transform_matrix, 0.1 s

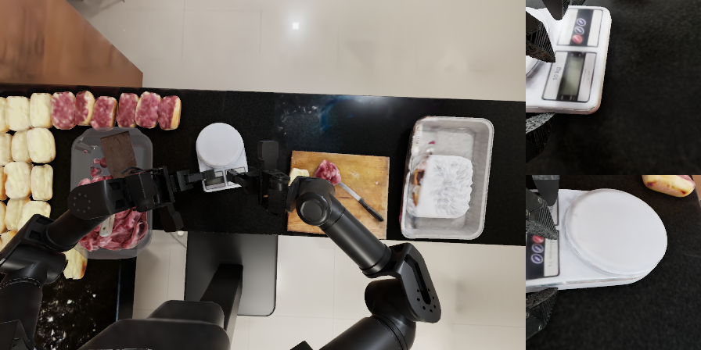R 391 -100 34, 29 48 -83, 16 -88 -45, 58. L 370 12 28, 21 -40 -89, -18 88 -44, 59. Camera 336 -182 803, 5 1 -100, 4 -100 0
right matrix: 0.942 0.163 0.292 0.391 0.004 -0.879 0.476 -0.100 0.335 -0.448 -0.829 0.034; gripper: 0.058
left matrix: -0.961 -0.181 0.208 0.370 -0.253 0.879 -0.404 0.012 -0.110 -0.441 -0.891 0.028; gripper: 0.059

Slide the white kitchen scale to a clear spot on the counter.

right matrix: 0.947 0.151 0.283 0.375 -0.008 -0.871 0.492 -0.097 0.320 -0.468 -0.824 0.033; gripper: 0.056
left matrix: -0.972 -0.142 0.188 0.363 -0.212 0.875 -0.435 -0.002 -0.103 -0.463 -0.881 0.031; gripper: 0.056
